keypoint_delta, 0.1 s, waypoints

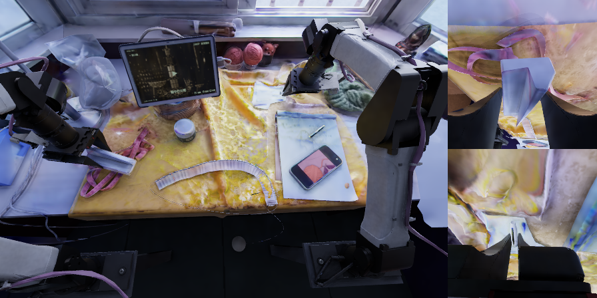R 236 513 485, -1 98 19, -9 19 -98, 9. L -345 497 216, 1 100 -7, 13 7 99, 51. Camera 547, 1 90 44, 100 -2 0

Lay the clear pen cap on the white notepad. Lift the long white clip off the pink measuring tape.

R500467497497497507499497524 L499482504494496473505506554
